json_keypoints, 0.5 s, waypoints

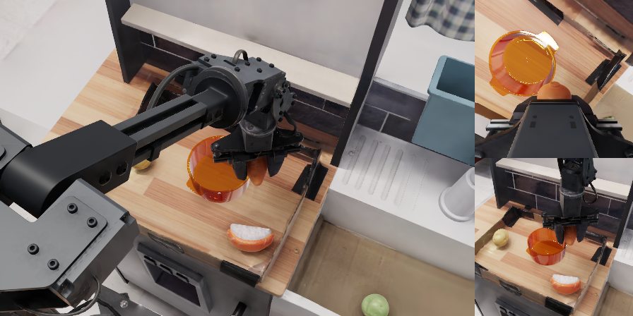R 271 -34 222, 0 0 -100, 58 -81 0, 28. Camera 2 -149 751, 44 23 -87, 46 -89 0
{"arm": {"points": [270.7, -34.1, 342.2, 256.7, -14.8, 222.2, 284.5, -53.6, 222.2]}}

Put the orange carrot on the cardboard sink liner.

{"arm": {"points": [262.5, -151.1, 321.7, 255.7, -144.5, 201.7, 269.8, -158.7, 201.8]}}
